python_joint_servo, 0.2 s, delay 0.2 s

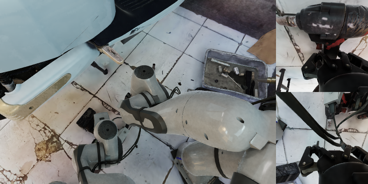R joints -1 -17 33 -162 27 145 58, 305 -122 119, -5 9 -99, 78 62 2, 89. L joints 41 -39 -109 -162 -60 156 -50, 275 103 31, 22 21 -95, -61 79 3, 57. Camera 52 -30 963, 38 -14 -92, -35 -94 0
right.servo_j([-0.023, -0.300, 0.583, -2.833, 0.473, 2.524, 1.015])
right.gripper.move(0.089)
left.servo_j([0.707, -0.676, -1.895, -2.819, -1.040, 2.728, -0.871])
left.gripper.move(0.057)

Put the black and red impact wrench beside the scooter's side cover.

right.servo_j([-0.023, -0.216, 0.584, -2.811, 0.524, 2.554, 1.028])
left.servo_j([0.769, -0.643, -1.953, -2.797, -1.099, 2.782, -0.822])
left.gripper.move(0.017)
